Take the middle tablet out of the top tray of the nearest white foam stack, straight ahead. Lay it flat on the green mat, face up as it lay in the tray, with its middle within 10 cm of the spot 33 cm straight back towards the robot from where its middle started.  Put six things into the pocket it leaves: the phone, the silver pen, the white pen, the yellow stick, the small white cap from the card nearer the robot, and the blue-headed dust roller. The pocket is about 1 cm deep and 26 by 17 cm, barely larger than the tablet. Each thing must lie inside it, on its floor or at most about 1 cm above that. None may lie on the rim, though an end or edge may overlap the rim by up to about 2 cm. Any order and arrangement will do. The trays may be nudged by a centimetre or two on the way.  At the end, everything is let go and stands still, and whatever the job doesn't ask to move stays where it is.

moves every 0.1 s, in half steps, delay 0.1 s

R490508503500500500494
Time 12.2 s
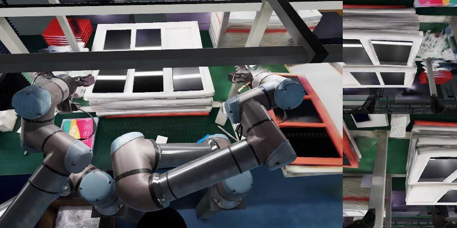C557 R577643394496555583400500495088 L414640388497554584400499497087

R482518505498500500494
R453544515496500500477
R429566522496500500477
R396586536494502500463
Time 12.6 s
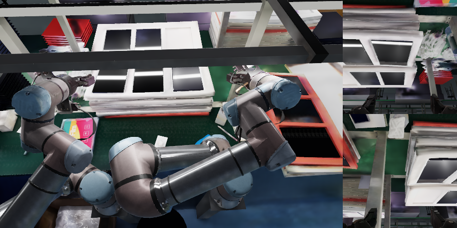C557 R575646394496556583400500495082 L414640388497554584400499497087

R371600547496504500465
R346598559498508500466
R330590570500512502473
R313580582502516502477
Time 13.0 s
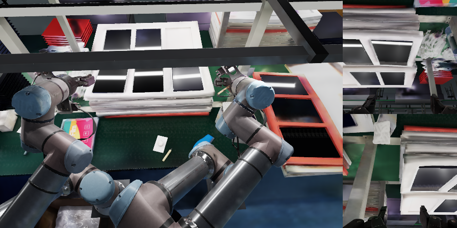C557 R562657399497560580400501496050 L414640388497554584400499497087

R301572589504518502485
R295566591506518502485
R293562590506518502488
R295558589506518500486
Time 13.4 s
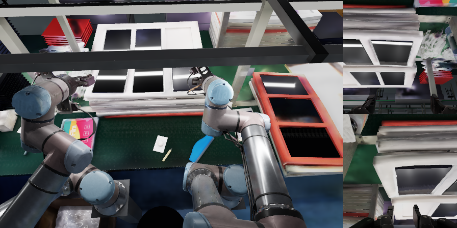C557 R544665408502560580400501502033 L414640388497554584400499497087

R297558589504518500488
R301560589504516500486
R303560589504516500488
R303562589502516500487
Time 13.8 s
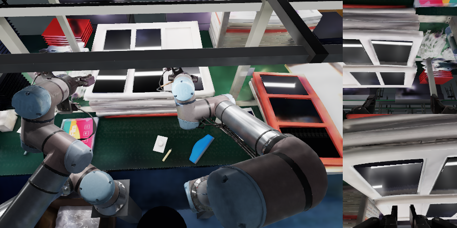C557 R517673421508559581401500510020 L414640388497554584400499497087

R305562589502516500489
R311562591500516500487
R316562594498514500489
R344560605486508501490
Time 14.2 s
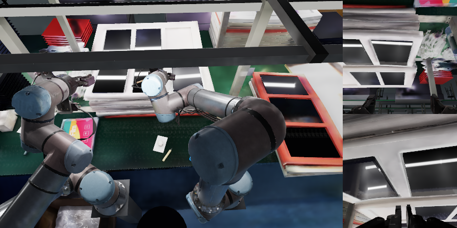C557 R494680432514558580401500517009 L414640388497554584400499497087

R369558617476502501492
R410556635458490504500
R441554651444482505500
R469552662434476506500
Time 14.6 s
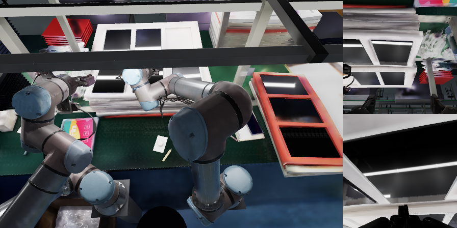C557 R477687446514565574402501518000 L414640388497554584400499497087

R486550670427472508500
R497544660429472508500
R501540650431472508500
R503532620446478507500
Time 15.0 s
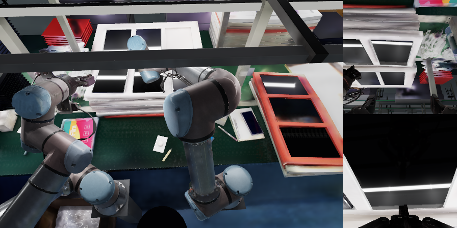C557 R474693466505584554400502506000 L414640388497554584400499497087

R503524592458482506500
R503516558472488502500
R502510534484494501500
R501506518492496502500
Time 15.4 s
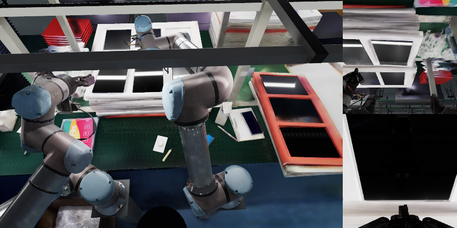C557 R474696478500593537400501498000 L414640388497554584400499497087

R502504508
R500504504
R500504502
hold
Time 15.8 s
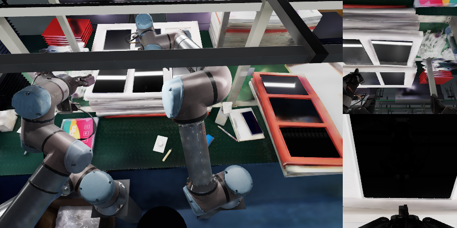C557 R475696480499594534400500497000 L414640388497554584400499497087

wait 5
R498504502
R494512504
R490524507
R485534511
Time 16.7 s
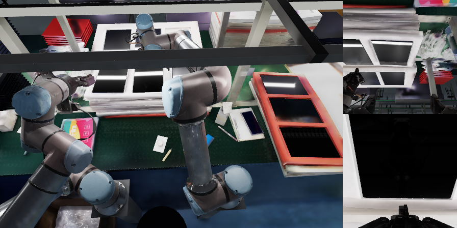C557 R474697480499594534400500496000 L414640388497554584400499497087

R485536513
R489534513
R493530510
R496524508
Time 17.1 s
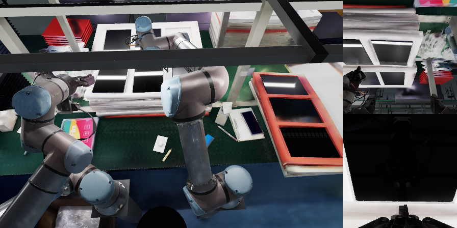C557 R473701482499594534400500496000 L414640388497554584400499497087

R498516504
R498512500
R498508494
R499506490
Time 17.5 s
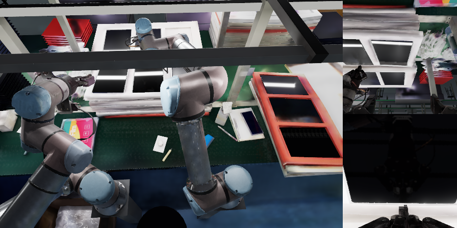C557 R473703482499594534400500496000 L414640388497554584400499497087

R499502484
R501500478
R502496472
R502494468
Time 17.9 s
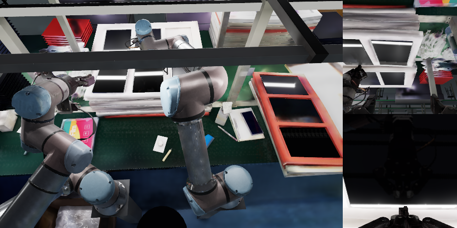C557 R473704481499594534400500496000 L414640388497554584400499497087

R500494464
R500494464
R498494458
R499494454
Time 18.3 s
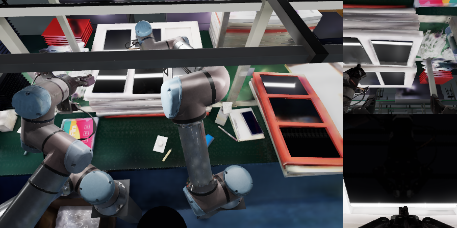C557 R473704477499594534400500497000 L414640388497554584400499497087

R499494446
R500494438
R502494434
R502494430
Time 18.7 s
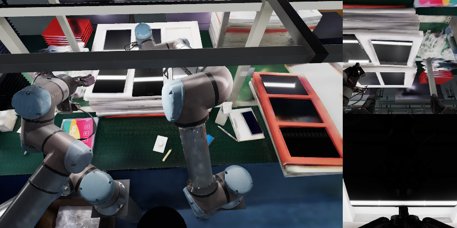C557 R473703472499594535400500497000 L414640388497554584400499497087

R502494428
R502494428
R502494436
R501494446
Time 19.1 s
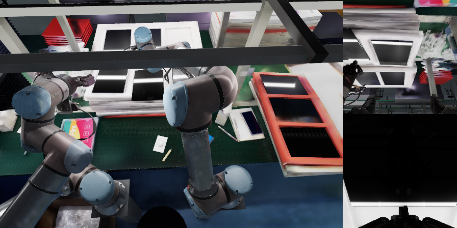C557 R473703464499594535400500497000 L414640388497554584400499497087

R500482466
R499470482
R498462492
R498456500
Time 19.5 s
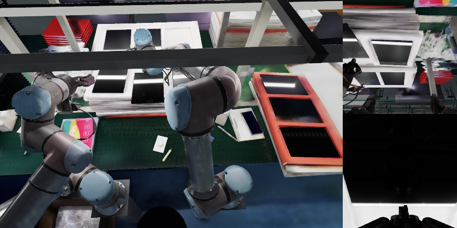C557 R473702459499594534400500496000 L414640388497554584400499497087

R498462504
R500472502
R500480502
R500486500
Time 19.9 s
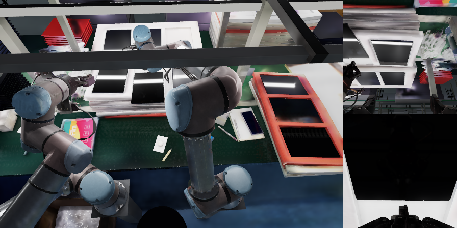C557 R473698459499594534400500496000 L414640388497554584400499497087

R500490500
R500492500
R500492500
R500494500
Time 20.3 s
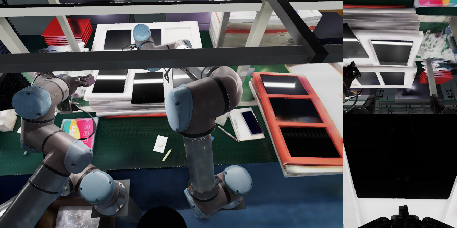C557 R473697459499594534400500496000 L414640388497554584400499497087

hold
hold
hold
hold
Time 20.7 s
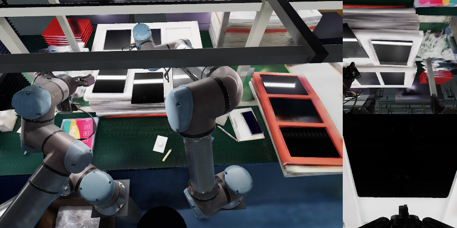C557 R473696459499594534400500496000 L414640388497554584400499497087

hold
R500496492 L490508497
R501490486 L480516495498500500500
R500476462506508504514 L453540487492502500500
R501466442512514509500 L427562480488504501500
R501458418525528521514 L393588472484506501494
R502454400536542532514 L370606465480506501494
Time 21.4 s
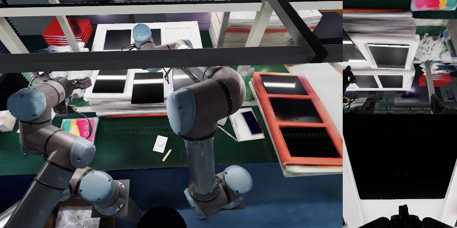C557 R473693456498593536400498499004 L409644387498556583400499498087

R502458388550556545517 L352620460480506501491
R503460378557566553512 L340628455478506501490
R505464374565572560523 L334632453478506499491
R505466370567574562523 L332634452478508499493
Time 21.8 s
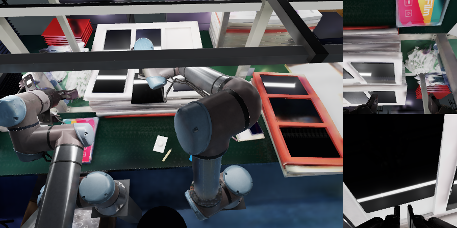C557 R473688444493584554404481518018 L392658382499564577400498500080

R508472364566572568522 L333634450478508499492
R508478360566570574518 L331634450478508499494
R508492352561562584512 L331632450478506501493
R509502346561556590508 L331634450476506501494
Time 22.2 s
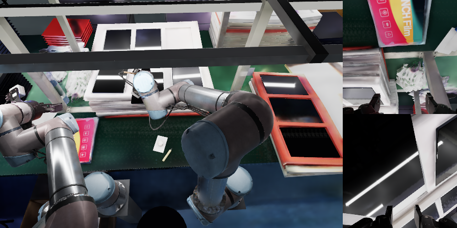C557 R473684428493563577422448535039 L372675377502571570400498504073

R509514338559548595500 L333634450476506501493
R511524334558544599500 L332634452476508501494
R513532340555538597500 L333636450476508499492
R513538346553536593500 L332636452476508499493
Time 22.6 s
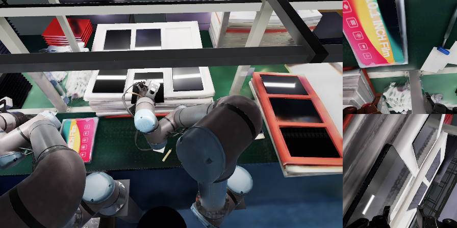C557 R473685410492538592456415531045 L352691371503578563400498506067

R513548383542528576500 L333636450476508499492
R511556412535522562500 L335638451476506501493
R508556464522514539500 L344630453478506501493
R506552504513508525500 L354620458478506501495
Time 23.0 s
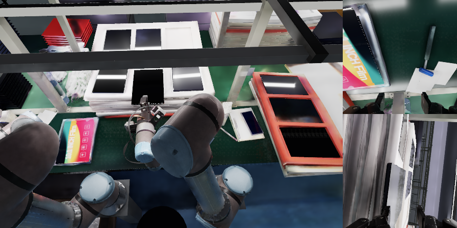C557 R475690395495517598491402516044 L332707366505584555400499510061

R502538540507504512500 L384596465482506501500
R501528560504502506500 L411574473486504499500
R498518564 L443550483492502500500
R499512560 L467530490
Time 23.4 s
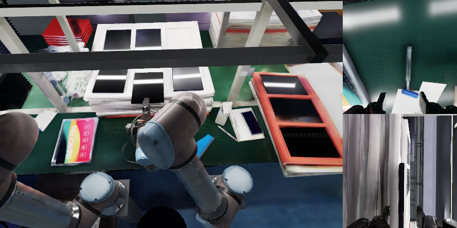C557 R475694398497512599499401512044 L317719361506588548401500512056

R500508544 L482518495
R500506530 L490508497
R501506518498500500460 L494504498
R499506510498500500460 L496502500
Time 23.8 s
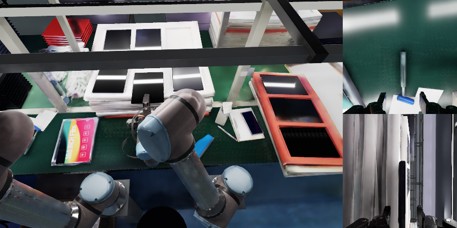C557 R475695404497512599500401512044 L314722360506588547401500512056

R500506506498500498460
R500504502
R500502502500500500466
R500502500500500500481
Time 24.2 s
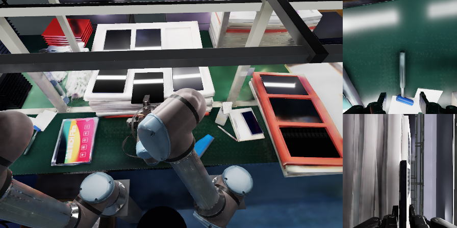C557 R475695405497512599500401512015 L313722360506588547401500512056

R500502500500500500490
R500502500500500500490
R500502500500500500490
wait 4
R500494498 L502512502500500500487
R500488498 L502524504500500500487
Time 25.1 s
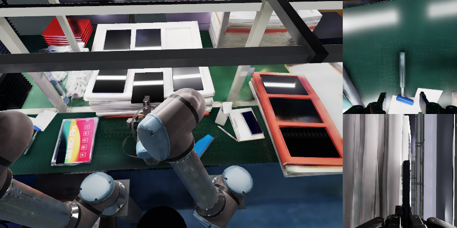C557 R475696405497512599500401512010 L313722361506588547401500512056

R498472494 L503558512500498500487
R499454488 L507590520498494500490
R494436466498500500490 L507608522498494500495
R489422443494498500490 L507616522498494500500
